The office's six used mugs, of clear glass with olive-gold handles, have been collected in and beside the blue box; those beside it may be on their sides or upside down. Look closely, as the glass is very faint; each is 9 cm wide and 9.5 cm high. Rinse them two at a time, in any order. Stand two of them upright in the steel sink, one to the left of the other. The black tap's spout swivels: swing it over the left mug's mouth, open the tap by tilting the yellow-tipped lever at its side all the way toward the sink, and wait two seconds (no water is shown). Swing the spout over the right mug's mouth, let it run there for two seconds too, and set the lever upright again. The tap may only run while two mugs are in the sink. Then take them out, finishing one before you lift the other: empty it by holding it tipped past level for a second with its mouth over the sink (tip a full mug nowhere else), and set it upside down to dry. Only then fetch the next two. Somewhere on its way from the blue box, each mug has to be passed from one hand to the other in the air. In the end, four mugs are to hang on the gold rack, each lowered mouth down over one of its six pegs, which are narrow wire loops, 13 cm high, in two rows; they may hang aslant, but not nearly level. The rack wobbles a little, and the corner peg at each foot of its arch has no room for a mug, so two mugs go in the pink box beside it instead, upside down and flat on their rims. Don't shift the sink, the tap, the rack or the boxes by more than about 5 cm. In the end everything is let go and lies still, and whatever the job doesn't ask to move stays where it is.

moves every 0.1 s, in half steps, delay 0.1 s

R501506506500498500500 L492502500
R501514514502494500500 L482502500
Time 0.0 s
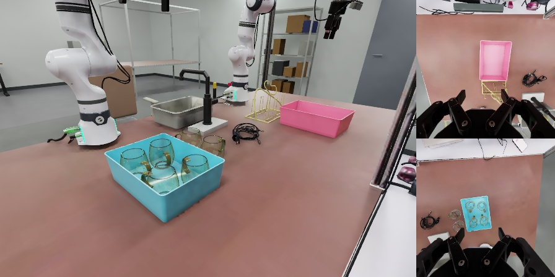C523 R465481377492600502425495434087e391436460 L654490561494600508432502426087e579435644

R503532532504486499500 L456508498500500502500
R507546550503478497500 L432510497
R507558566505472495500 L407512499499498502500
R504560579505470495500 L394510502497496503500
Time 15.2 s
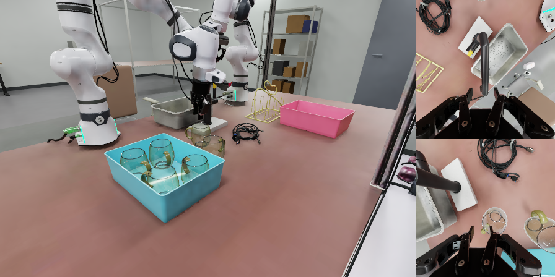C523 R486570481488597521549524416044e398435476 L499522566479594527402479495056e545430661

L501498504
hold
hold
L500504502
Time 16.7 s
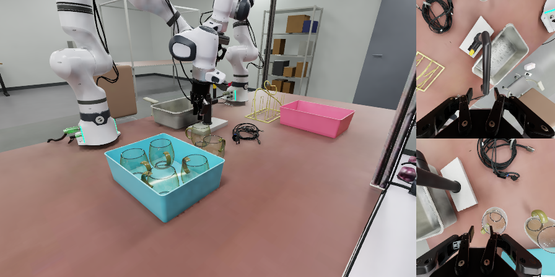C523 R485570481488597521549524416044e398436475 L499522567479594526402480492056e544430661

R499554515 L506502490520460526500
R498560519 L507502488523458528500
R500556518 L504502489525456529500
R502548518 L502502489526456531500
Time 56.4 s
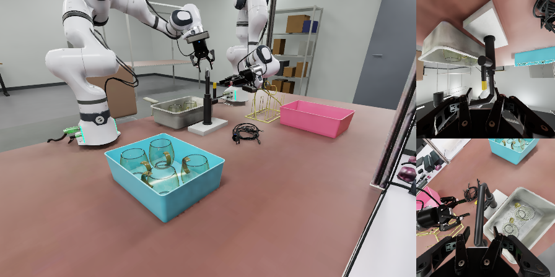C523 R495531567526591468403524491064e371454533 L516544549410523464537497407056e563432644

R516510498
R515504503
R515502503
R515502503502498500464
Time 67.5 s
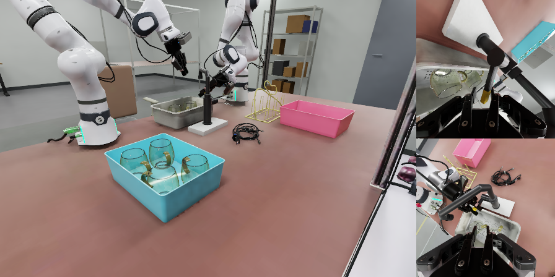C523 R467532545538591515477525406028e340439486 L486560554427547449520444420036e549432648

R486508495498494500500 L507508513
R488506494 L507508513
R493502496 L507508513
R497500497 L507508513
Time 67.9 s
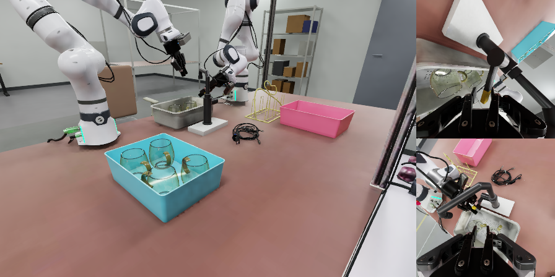C523 R466533545537592515479525405028e339440486 L486560554427547449520444420036e549432648

L507508513
L507508513
L507508513
L507508513
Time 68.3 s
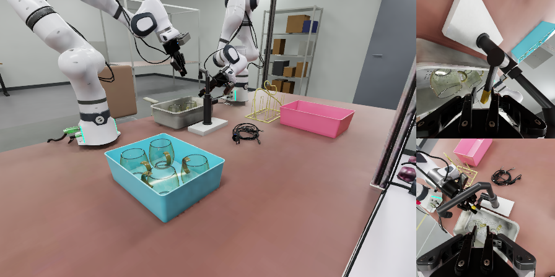C523 R466532544537591515479524405028e339440485 L486560554427547449520444420036e549432648

L507508513
L507508513
L507508513
L507508513
L507508513
L507508513
L507508513
L507508513
L507508513
L507508513
L507508513
L507508513
L507508513
L507508513
L507508513
L507508513
L507508513
L509502512502500500500
L511498510504500501500
L515482505511500510500
L523468501516500517500
L531454493525500527500
L540442485526500533500
L546434475528500539500
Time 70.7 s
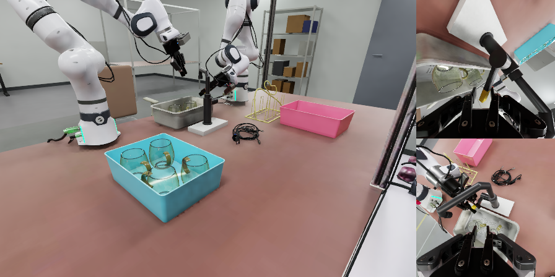C523 R466532544537591515479524405028e339440485 L487559554424545453525454415036e550432648

L547434471530500540500
L551440465530500540500
L554444459530500540500
L554452450532500540500
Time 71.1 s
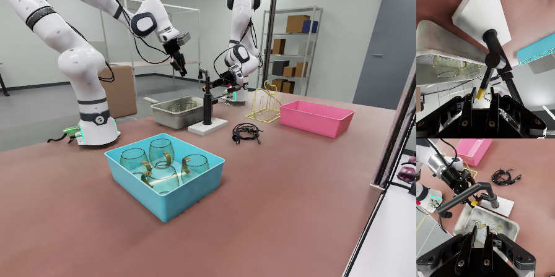C523 R466532544537591515479524405028e339440485 L493552552416536459532472409036e553432647

L553462447532500542500
L552476443527502535500
L552486443518502526500
L544492449512502518500
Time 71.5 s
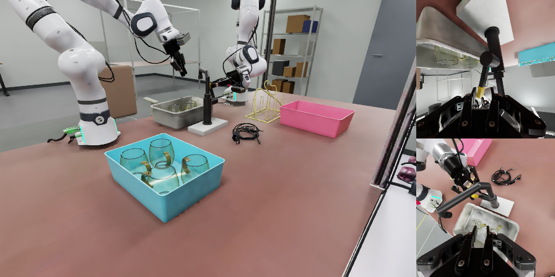C523 R466532544537591515479524405028e339440485 L500548547411527463536491407036e558433642

L535492457509502512500
L522490470506502509500
L515486478503502505500
R502502508500504500500 L512484483503504503500
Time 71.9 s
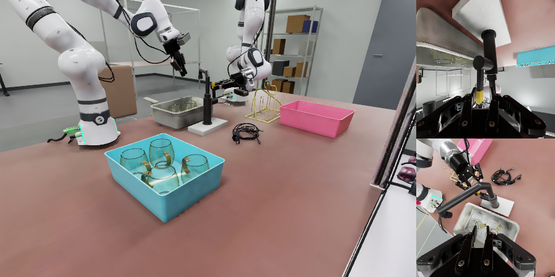C523 R466532544537591515479524405028e339440485 L503549543410524463537495407036e563435637

R505502511500510500500 L512484483
R510500526500524500500 L513484485
R517500537500536500500 L513484485
R523500546500546498500 L518482490503502503518
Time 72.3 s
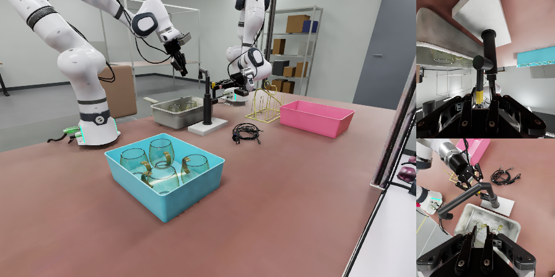C523 R467532547538592513472525407028e340440489 L504548543410524464536496407036e564435636

R530500549498550499500 L520484497501500504518
R535502545496552499500 L528484514501500504516
R541500542496554499500 L533484535
R546500541498554499500 L542482548
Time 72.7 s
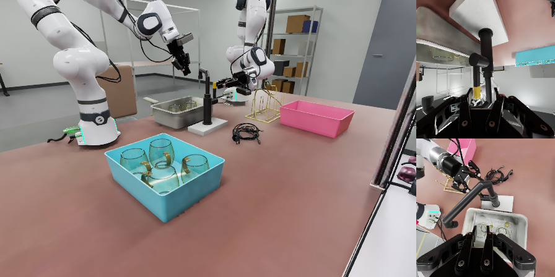C523 R471533555540592503449525417028e343441499 L508546541409522464536497407054e565435637

R548498538498554499500 L549482559
R551498535498554499500 L542482556
R551498533498554499500 L531484552
R554498529497554497500e558516571 L514486542
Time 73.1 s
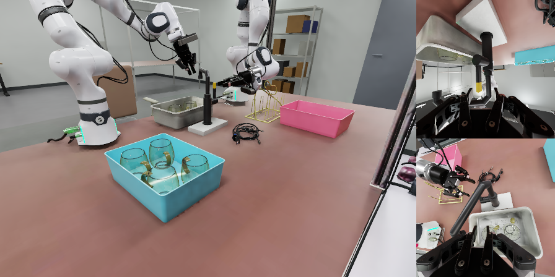C523 R476533560539592494431525432028e349442508 L514545544409521464536498407054e565434639

R555498526495554497500e558520571 L502490536
R556498520495554497500 L497492531
R559496515493556496500 L497494530
R562492510492554494500 L498494527
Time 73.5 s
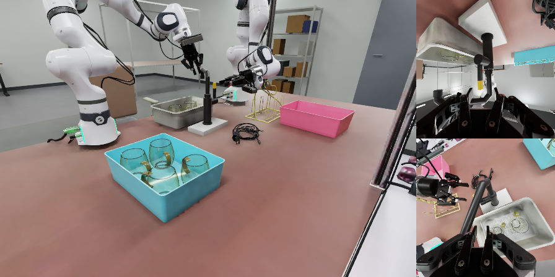C523 R483533565534593485415523452028e358444518 L516544546409521464536498407054e565433641

R561492504492550492500 L498494527
R553492498489540490500 L498494525
R550492494489534488500 L500494518
R553492492488530484500 L500496510
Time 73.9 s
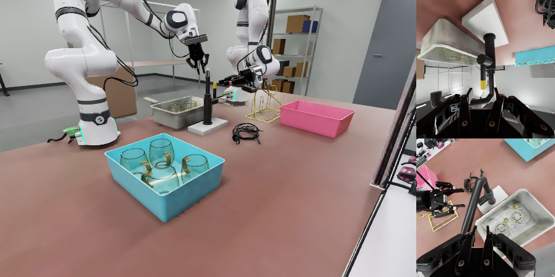C523 R488533568524595479405518474028e368447524 L515543549409522465536498407054e563433643

R557492489488528482500
R559494488487526480500
R558494486485524481500 L499502494
R558496486485522481500 L499502494
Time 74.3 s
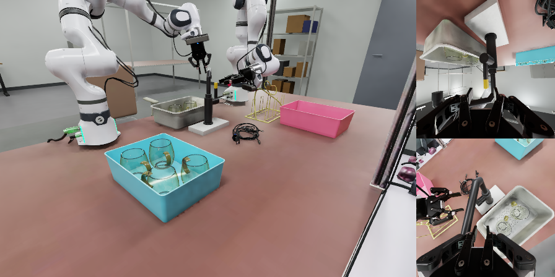C523 R491533568521595476403518484028e371448527 L515543550409523465536497407054e561432645

R558498486486522483500 L499502494
R554498485486518483500 L499502494
R550500484488512482500 L499502494
R546502485488510482500 L499502494
